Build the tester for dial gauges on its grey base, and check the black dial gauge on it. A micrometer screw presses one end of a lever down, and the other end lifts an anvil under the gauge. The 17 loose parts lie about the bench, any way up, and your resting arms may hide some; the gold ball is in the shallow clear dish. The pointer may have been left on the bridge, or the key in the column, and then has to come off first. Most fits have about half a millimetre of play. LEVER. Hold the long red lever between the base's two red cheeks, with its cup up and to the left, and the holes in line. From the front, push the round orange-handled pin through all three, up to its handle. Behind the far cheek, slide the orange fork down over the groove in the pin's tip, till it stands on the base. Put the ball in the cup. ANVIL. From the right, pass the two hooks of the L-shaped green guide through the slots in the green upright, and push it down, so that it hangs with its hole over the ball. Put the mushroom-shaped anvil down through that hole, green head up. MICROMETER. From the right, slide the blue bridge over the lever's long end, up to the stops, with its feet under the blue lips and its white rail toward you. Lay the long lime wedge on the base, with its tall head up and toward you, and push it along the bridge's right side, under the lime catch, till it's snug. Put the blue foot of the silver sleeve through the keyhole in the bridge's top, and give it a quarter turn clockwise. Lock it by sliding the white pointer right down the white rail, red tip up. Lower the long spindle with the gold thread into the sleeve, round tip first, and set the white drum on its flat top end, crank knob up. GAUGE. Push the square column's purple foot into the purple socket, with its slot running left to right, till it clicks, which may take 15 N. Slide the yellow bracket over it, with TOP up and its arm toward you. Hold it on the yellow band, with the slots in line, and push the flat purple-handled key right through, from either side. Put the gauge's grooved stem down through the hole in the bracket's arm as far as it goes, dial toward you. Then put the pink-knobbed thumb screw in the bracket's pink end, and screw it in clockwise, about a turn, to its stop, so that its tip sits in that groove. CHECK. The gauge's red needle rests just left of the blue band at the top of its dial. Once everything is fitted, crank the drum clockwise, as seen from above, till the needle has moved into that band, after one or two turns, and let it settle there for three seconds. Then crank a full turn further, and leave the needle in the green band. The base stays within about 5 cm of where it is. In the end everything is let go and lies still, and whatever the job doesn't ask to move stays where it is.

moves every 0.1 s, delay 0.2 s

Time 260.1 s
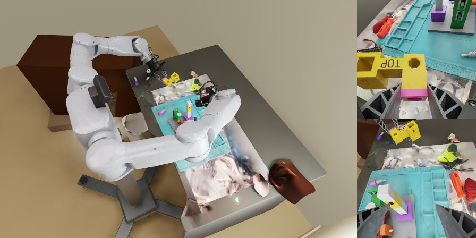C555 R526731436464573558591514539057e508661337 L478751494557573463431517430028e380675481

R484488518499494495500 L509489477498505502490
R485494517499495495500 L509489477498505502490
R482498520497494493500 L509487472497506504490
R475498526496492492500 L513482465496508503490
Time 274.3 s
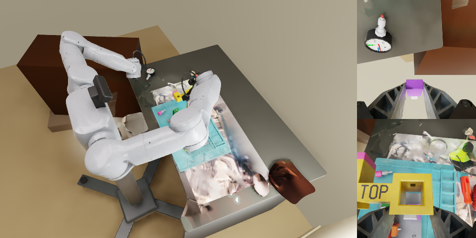C555 R512728439476586544588501547036e505649340 L431741523492560580400497493019e367670477

L509481495511514507490
L509482494512514506490
L509484493512514506490
L510486493511514506490
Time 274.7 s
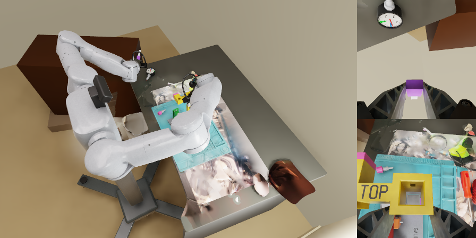C555 R513728436477587544589501546036e505648337 L437729523507543590401490512019e364668476

L511488493511513506490
L510489492512513506490
L511491491512514507490
L511492491511514507490
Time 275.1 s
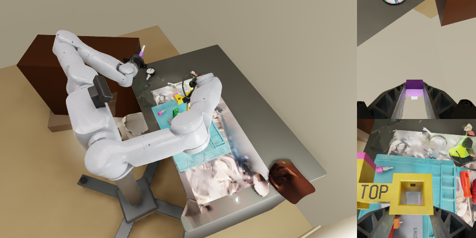C555 R513728436477587544589500546036e505648337 L442720521523526594406480528019e362667474

L511494490511514507490
L511495490512513507490
L512497489512513507490
L512497489512514506490
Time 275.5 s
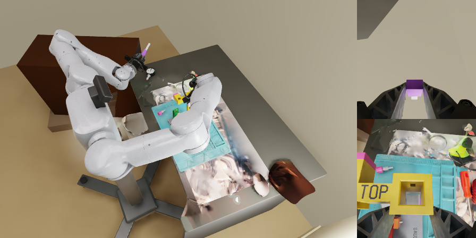C555 R513728436477587544589500546036e505648337 L449714517541510591415467542019e360665473

L511499490512514506490
L511501490512513507490
L513502489512513507490
L513502488512513507490
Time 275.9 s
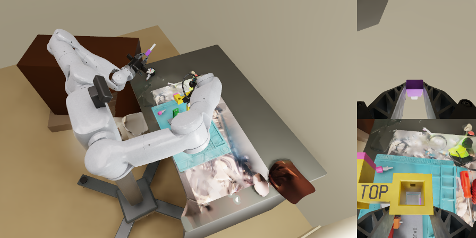C555 R513728436477587544589500546036e505648337 L455710512558496581427453550019e359664473

L513504488512513507490
L513505487512513506490
L514507486512513506490
L516509485512513507490
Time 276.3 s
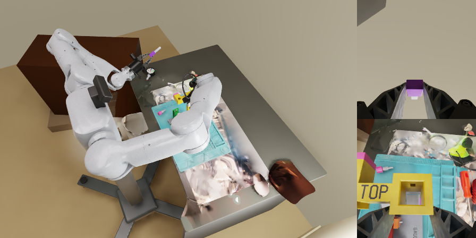C555 R513728436477587544589500546036e505648337 L462708507574486566441438552019e359664473

L516510484512514507490
L516510484513514506490
L516510484513513506490
L517512483512513506490
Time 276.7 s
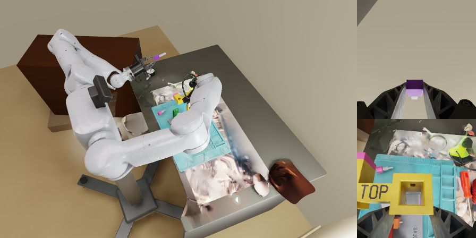C555 R513728436477587544589500546036e505648337 L468709500586481547457424549019e360665473

L518513482512514506490
L518515482512514506490
L519514482508511509490
L510512488505507506490
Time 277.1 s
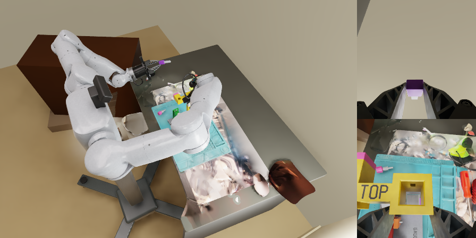C555 R513728436477587544589500546036e505648337 L476712492595481525471413541019e363667475

L501509493505505499490e532485513
L504517488509510501490e562476521
L514525478513516503490e590471524
L527532463516522505490e609474524
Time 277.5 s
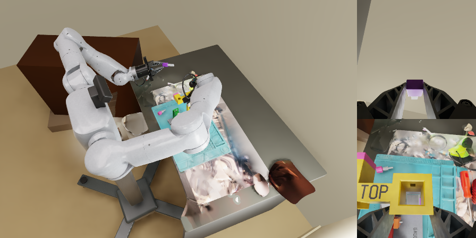C555 R513728436477587544589500546036e505648337 L479712490597484518478409536019e367664477

L541542446518528507490e625482522
L544543440513528506490e616494519
L543543438507525505490e601505515
L535540443501520503490e579514510
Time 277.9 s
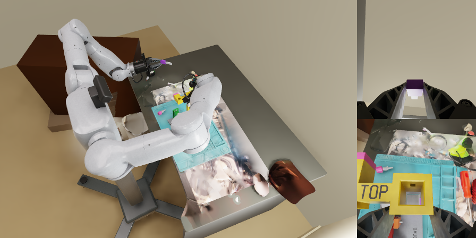C555 R513728436477587544589500546036e505648337 L478712494598485511483404521019e379655479

L531542447503519505490e568517504
L515531470503511505490
L510523483506508505490
L513525481509509505490
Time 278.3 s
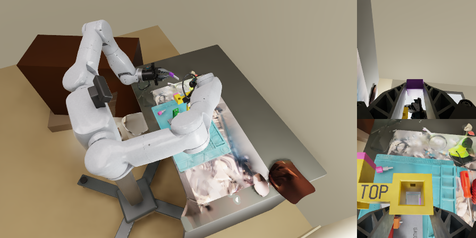C555 R513728436477587544589500546036e505648337 L489722477599489487491402517019e403656481

L514523480509510504490
L512525481506507503490
L511527482504504503490
L510526483502503502490
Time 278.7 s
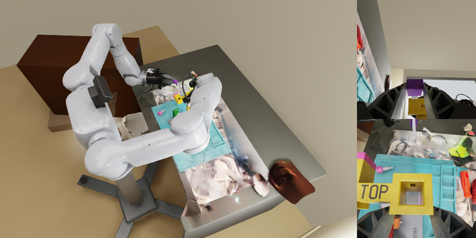C555 R513728436477587544589500546036e505648337 L495729470597495475497400507019e414658480

L508523486502503502490e522515494
L504517491e519509494
L503514490
L502513492
